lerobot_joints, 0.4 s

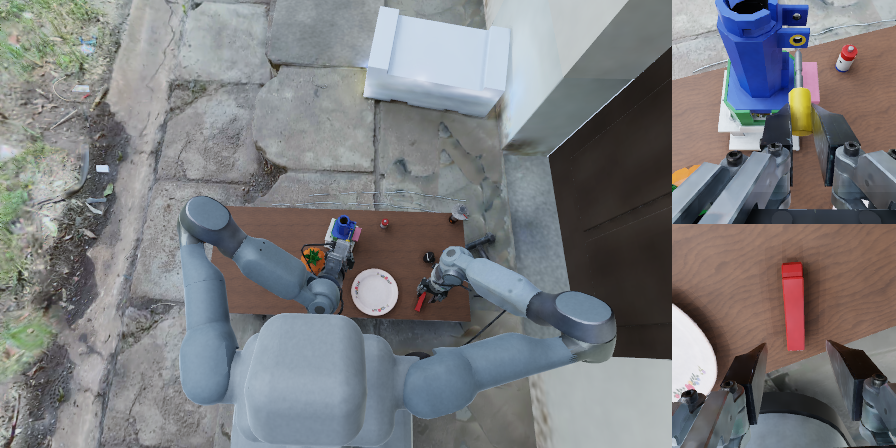R joints 45 19 -122 110 160 -28 46, 231 -339 220, -24 11 -97, -40 -92 -1, 41. L joints -24 -74 91 -127 -114 -23 -80, 383 -59 361, 68 -22 -70, -28 -96 2, 13. Camera 70 -38 1529, 31 1 -95, 3 -100 0
{"right_j1.pos": 45.5, "right_j2.pos": 19.3, "right_j3.pos": -122.4, "right_j4.pos": 110.2, "right_j5.pos": 159.6, "right_j6.pos": -27.7, "right_j7.pos": 45.7, "right_grip.pos": 40, "left_j1.pos": -23.7, "left_j2.pos": -73.8, "left_j3.pos": 90.6, "left_j4.pos": -126.8, "left_j5.pos": -114.4, "left_j6.pos": -23.2, "left_j7.pos": -80.4, "left_grip.pos": 13}

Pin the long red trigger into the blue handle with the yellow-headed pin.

{"right_j1.pos": 39.5, "right_j2.pos": 22.7, "right_j3.pos": -122.2, "right_j4.pos": 108.4, "right_j5.pos": 157.5, "right_j6.pos": -24.2, "right_j7.pos": 40.7, "right_grip.pos": 40, "left_j1.pos": -23.7, "left_j2.pos": -73.8, "left_j3.pos": 90.6, "left_j4.pos": -126.8, "left_j5.pos": -114.4, "left_j6.pos": -23.2, "left_j7.pos": -80.4, "left_grip.pos": 0}
